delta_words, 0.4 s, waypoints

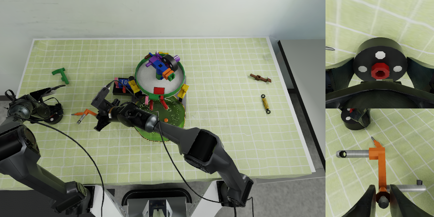R -238 744 300, -65 71 26, 44 7 90, 15. L -486 843 336, -8 97 21, -94 0 -35, 84. Camera 868, 3 91 41, 100 -3 0

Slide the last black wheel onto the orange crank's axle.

R right 60 up 40 tipnear 7 cw 11 tipleft 3 close 15 L left 6 up 22 away 4 tipaway 1 tipleft 1 close 41
